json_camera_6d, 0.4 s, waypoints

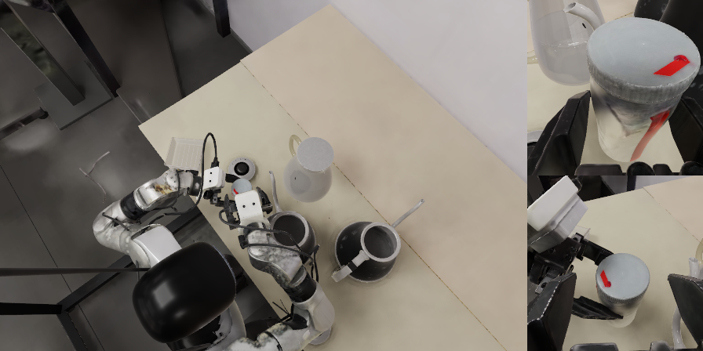R -48 46 833, -26 -66 71, 96 -26 11, 67. L -55 45 906, 92 16 35, -3 93 -36, 50. Camera 996, 0 -35 -94
{"right": {"position": [-0.048, 0.046, 0.833], "rotation": [-0.116, -0.709, -0.696, 0.960, -0.260, 0.106], "gripper": 0.067}, "left": {"position": [-0.055, 0.045, 0.906], "rotation": [0.382, -0.317, -0.868, -0.032, 0.934, -0.356], "gripper": 0.050}}

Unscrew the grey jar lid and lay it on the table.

{"right": {"position": [-0.049, 0.039, 0.847], "rotation": [-0.115, -0.706, -0.699, 0.960, -0.261, 0.105], "gripper": 0.068}, "left": {"position": [-0.055, 0.045, 0.906], "rotation": [0.382, -0.319, -0.868, -0.031, 0.934, -0.357], "gripper": 0.008}}
